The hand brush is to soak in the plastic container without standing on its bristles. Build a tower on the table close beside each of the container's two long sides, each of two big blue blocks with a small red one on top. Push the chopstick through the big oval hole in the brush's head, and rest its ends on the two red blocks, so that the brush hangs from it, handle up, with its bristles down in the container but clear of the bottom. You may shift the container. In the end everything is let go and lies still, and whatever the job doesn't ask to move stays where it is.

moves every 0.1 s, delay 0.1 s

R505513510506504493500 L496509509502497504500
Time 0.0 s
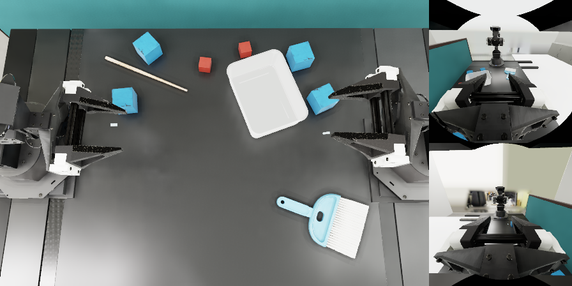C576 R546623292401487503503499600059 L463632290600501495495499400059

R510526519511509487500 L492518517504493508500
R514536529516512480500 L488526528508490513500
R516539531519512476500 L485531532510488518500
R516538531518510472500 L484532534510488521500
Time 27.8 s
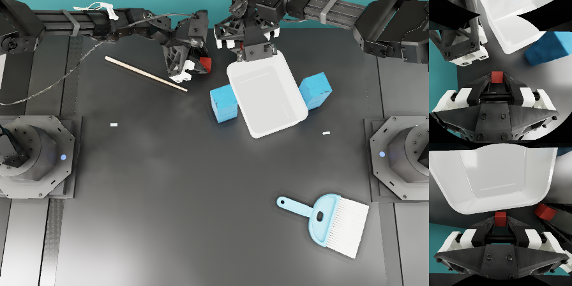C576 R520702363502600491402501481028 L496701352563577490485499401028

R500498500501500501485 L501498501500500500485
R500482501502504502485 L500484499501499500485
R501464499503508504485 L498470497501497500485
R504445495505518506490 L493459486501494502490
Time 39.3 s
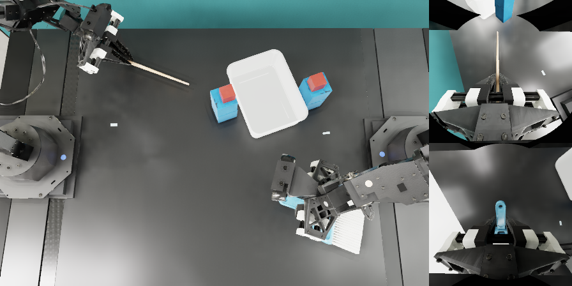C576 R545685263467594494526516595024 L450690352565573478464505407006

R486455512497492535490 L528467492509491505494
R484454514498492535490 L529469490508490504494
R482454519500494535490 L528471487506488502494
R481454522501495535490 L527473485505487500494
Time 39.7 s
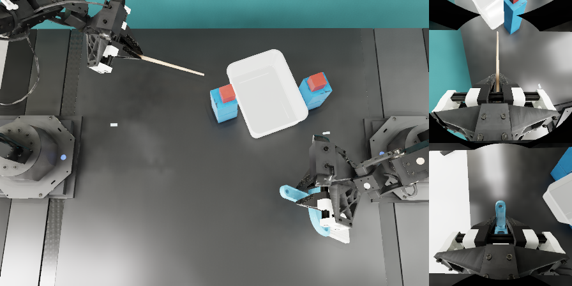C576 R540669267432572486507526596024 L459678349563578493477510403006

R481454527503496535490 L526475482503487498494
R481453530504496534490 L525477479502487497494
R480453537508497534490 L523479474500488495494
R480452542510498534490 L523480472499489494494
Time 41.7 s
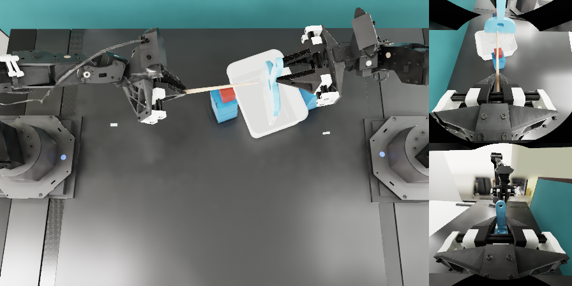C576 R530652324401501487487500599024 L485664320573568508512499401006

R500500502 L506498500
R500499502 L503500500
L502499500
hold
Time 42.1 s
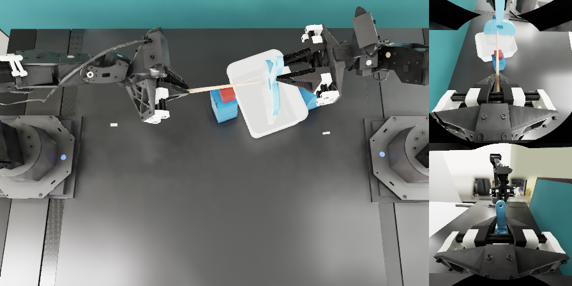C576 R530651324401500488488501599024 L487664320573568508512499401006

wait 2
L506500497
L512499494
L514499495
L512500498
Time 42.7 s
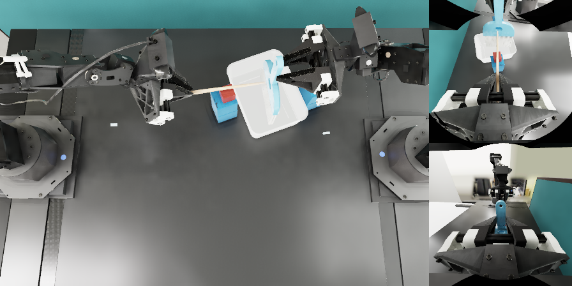C576 R530651324401500488488501599024 L490664319573568508512499401006

L511500501
L511499502
L506500501
L503499500
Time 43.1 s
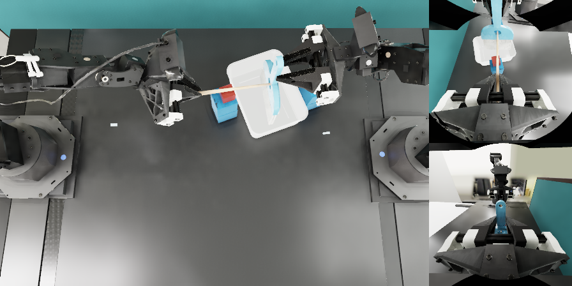C576 R530651324401500488488501599024 L493664319573568508512499401006

hold
hold
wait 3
L506499501
L512499502
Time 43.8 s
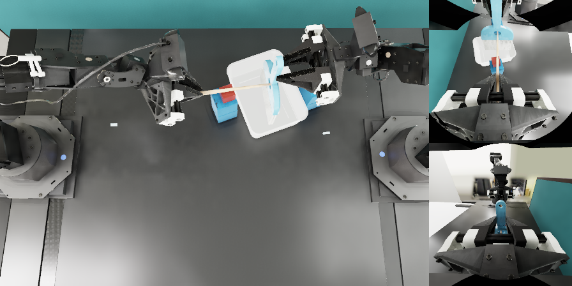C576 R530651324401500488488501599024 L494664319573568508512499401006

L521497502
L525498503
L529499504
L531499504
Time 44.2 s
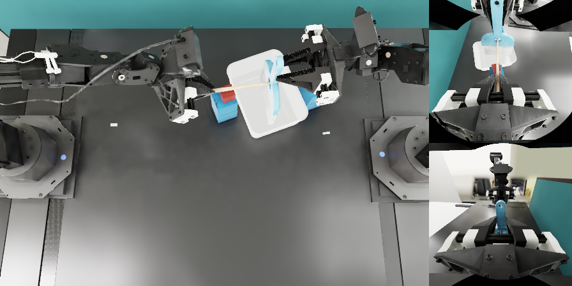C576 R530651324401500488488501599024 L503664321573568508512499401006

L532499502
L532499503
R500502501 L532500503
R500503500 L531501504
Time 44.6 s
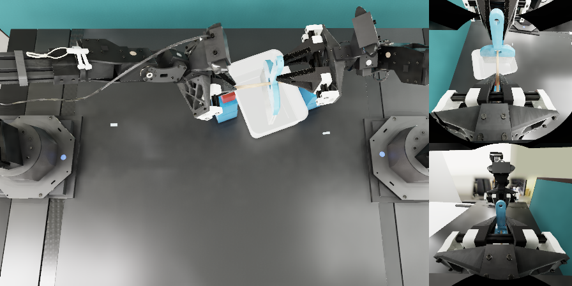C576 R530652324401500488488501599024 L514664322573568508512499401006

R500504501 L526503504
R500505502 L522503504
R500507502 L516505503
R501508503 L511505503
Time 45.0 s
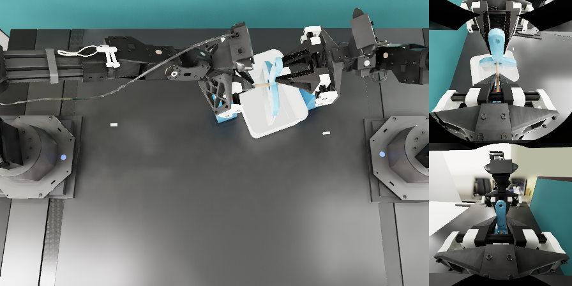C576 R530654325401500487487501599024 L522667323573568508512499401006

R501508503 L506504503
R501505503 L502503502
R500504502 L500501502
R500503502 L499501502
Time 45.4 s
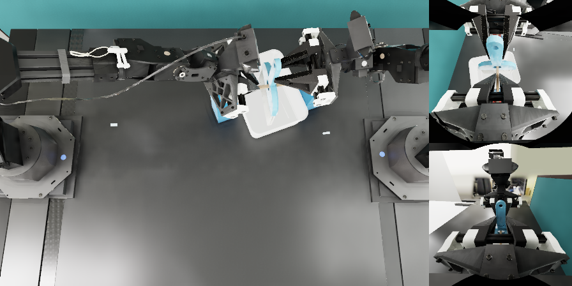C576 R530656325401500487487501599024 L524669324573568508512499401006

L499499502
L498501502
L498499502
L498500502
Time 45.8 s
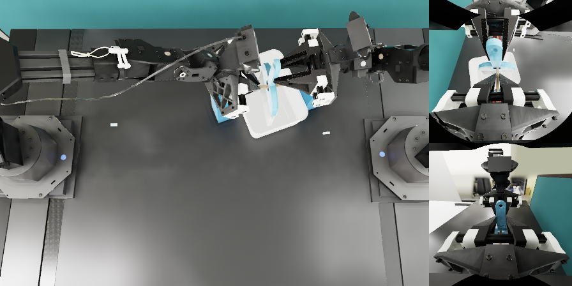C576 R530657326401500488488501599024 L524669324573568508511499401006

L498499502
L498501501
L498499501
L498500501
L498500501
L498500501
L498500501
L498501501
hold
L498500502
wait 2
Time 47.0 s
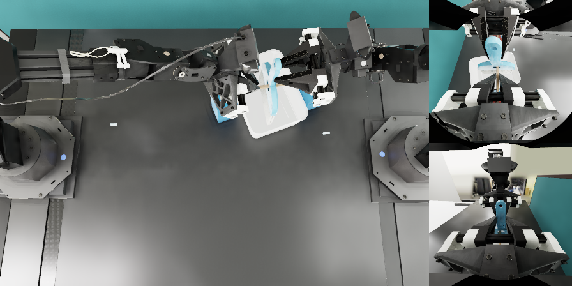C576 R530657326401500488488501599024 L524669324573568508511499401006

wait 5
R501500500500500500525 L500500500500500500524
R500500500500500500525 L500499500500500500524
R501499500500500500520 L501499501500500500518
L501498499
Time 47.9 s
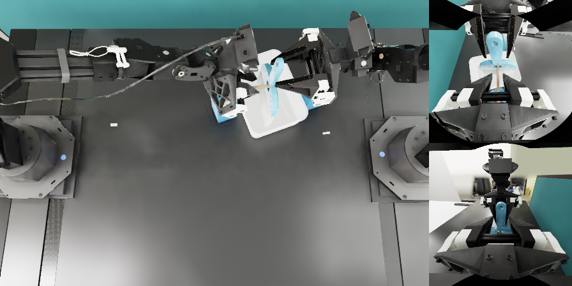C576 R530657326401500488488501599047 L523670324572569508512499401029

L502497499
L502497499
R507498501 L499491498
R515497501 L495485498
R525495502 L489474498
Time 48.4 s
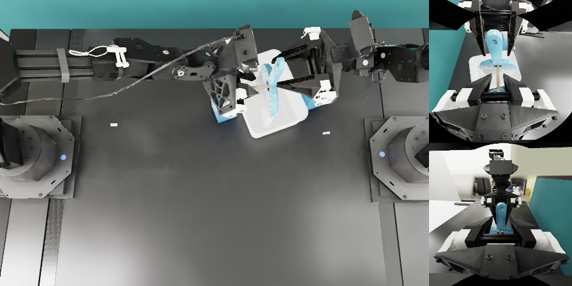C576 R532656326401500488488500599047 L523668324572569508511499401029

R530492501 L483468498
R538486502 L472465497
R544482502 L464462496
R541479502 L464466496
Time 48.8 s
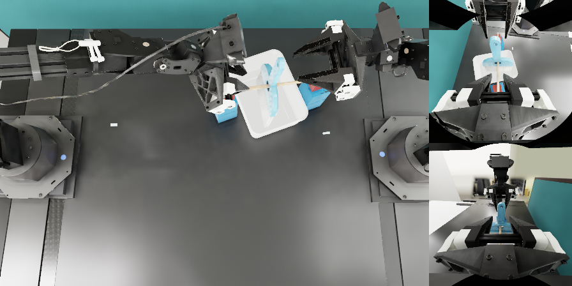C576 R545650328401500488488500599047 L514657323573568508511499401029

R535481501 L466473496
R520489499 L480485498
R508497498 L491494499
hold
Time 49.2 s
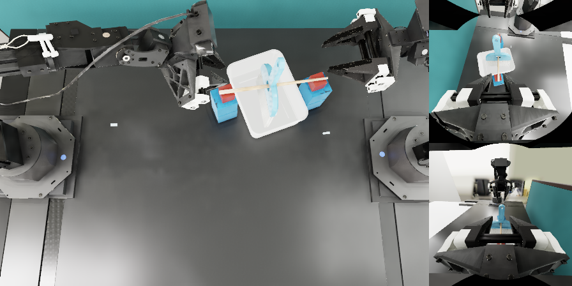C576 R554645328401500488488500599047 L505650322573568508511500401029

hold
hold
hold
hold
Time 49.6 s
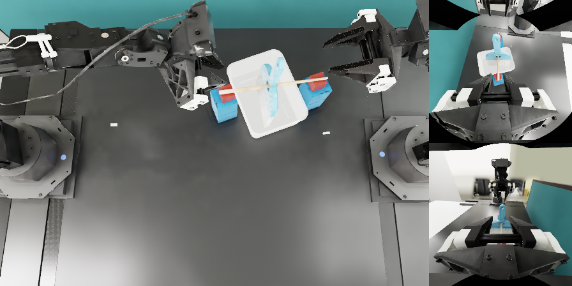C576 R554645328401500488488500599047 L505650322573568508511499401029

hold
hold
hold
hold
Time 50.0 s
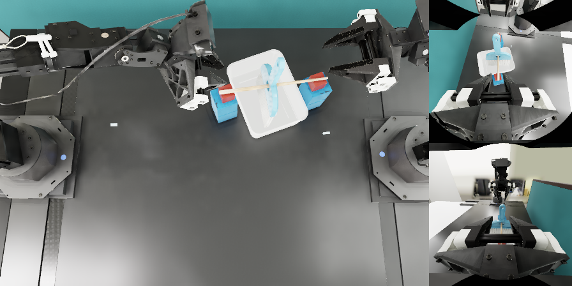C576 R554645328401500488488501599047 L505650322573568508511499401029

hold
hold
hold
hold
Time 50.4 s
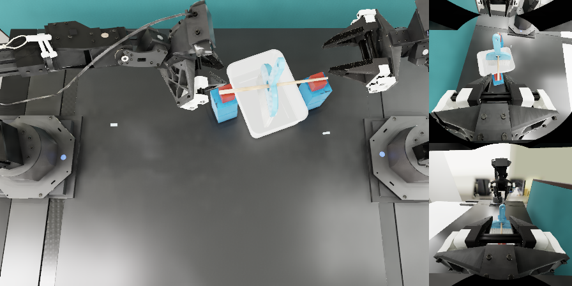C576 R554645328401500488488501599047 L505650322573568508511499401029

hold
hold
hold
hold
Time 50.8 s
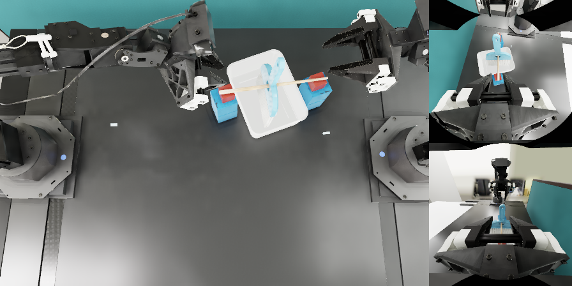C576 R554645328401500488488501599047 L505650322573568508511499401029

hold
hold
hold
hold
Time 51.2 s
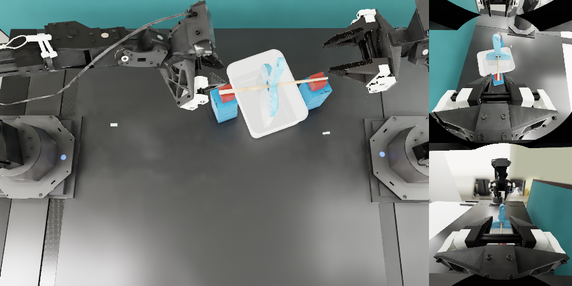C576 R554645328401500488488501599047 L505650322573568508511499401029

done
